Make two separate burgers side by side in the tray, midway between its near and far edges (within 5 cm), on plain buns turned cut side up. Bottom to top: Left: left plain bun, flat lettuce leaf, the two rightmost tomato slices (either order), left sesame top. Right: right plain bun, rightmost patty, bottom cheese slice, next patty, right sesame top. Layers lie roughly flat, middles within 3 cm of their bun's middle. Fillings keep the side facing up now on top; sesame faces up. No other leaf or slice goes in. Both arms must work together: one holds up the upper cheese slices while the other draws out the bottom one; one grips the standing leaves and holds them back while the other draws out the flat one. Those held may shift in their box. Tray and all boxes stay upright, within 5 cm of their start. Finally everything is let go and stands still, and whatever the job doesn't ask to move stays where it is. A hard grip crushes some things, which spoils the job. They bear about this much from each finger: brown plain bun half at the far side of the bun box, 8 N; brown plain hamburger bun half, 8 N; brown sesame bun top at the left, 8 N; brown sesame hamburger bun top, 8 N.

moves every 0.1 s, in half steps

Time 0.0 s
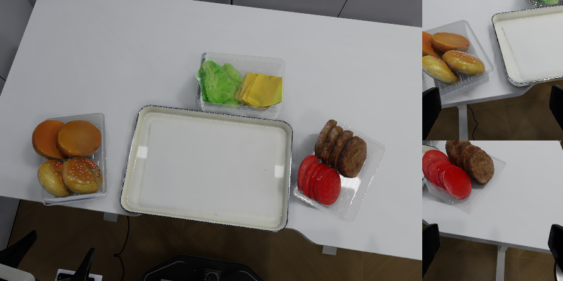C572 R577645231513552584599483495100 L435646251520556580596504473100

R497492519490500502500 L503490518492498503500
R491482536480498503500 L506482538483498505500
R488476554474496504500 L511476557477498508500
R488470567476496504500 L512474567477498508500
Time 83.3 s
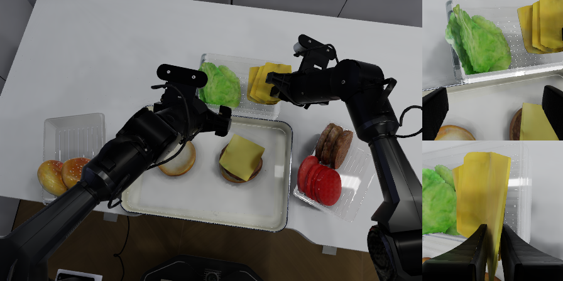C572 R533663331461586532588545487012 L496652318531579553594483470086

R496534501495496495500 L476492556501486482492
R496534499495496495500 L482500566501486482492
R497534496495496495500 L484508577501484480492
R497528496495496495500 L488508567500486484492
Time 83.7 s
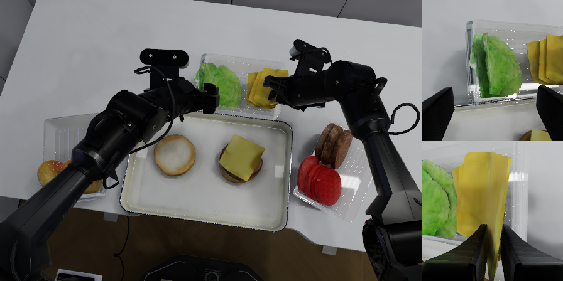C572 R533669331462588528589543486012 L491652329534575556594473479074

R499520496497496496500 L496504541500492488492
R500516498 L503502520501496494492
R502512498500498490500 L504500512501498496492
R502510498504500485500 L504500512501498496492
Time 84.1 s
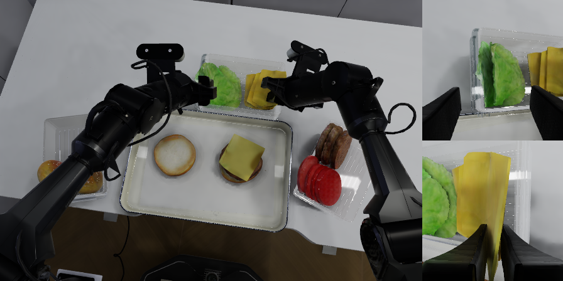C572 R532670331463589528590542486012 L490652331535574557594470481062

R502508498505500481514 L504500512501498496492
R504506499507502479505 L504500510502498498492
R504504499507502479507 L502502510500498498495
R506502499507504479505 L501502506
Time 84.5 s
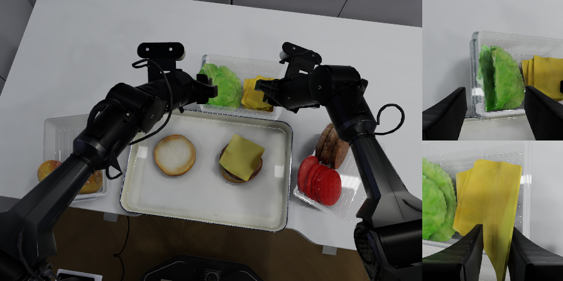C572 R531671331471591530593534486022 L491652332535574557593470482053

R504500499507504479512
R506500499507504479509
R501482496510504484516
R497464494513504490512
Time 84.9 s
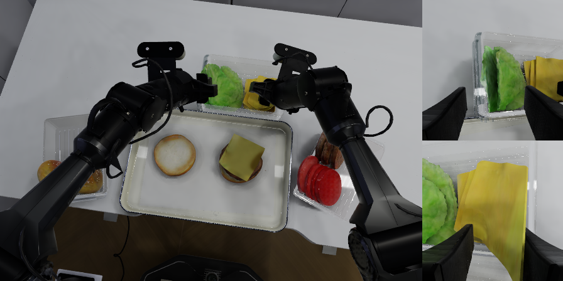C572 R531669330480592534596526486040 L491652332535574557594470482053

R503446491514504496512
R507440491516502498508
R507446491514502500500
R509456493512502500500
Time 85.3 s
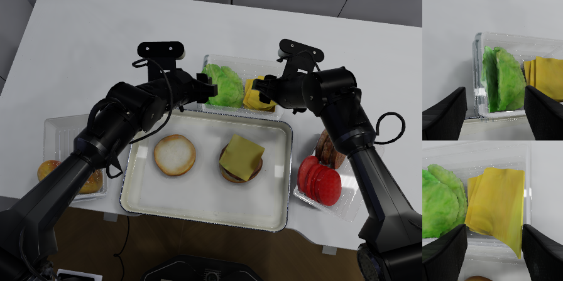C572 R531661329481590539595527486050 L491652332535574557593470482053

R511464492510502500500
R515470494510502500500
R516474496510502498500
R514476498508502499500
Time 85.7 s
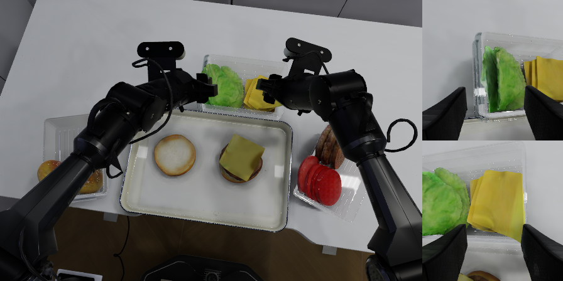C572 R533657327480589542595528486050 L491652332535574557593469482053

R512478498508502499500
R514480498508502499500
R516480498508502499500
R514482500506500499500
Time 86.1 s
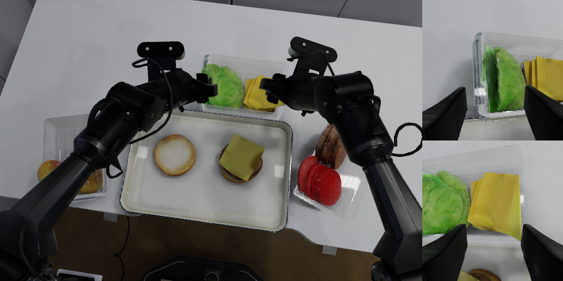C572 R534655326481588544595528485050 L491652332535574557593469482053

R510486500
R506490501
R504492499
R502492500
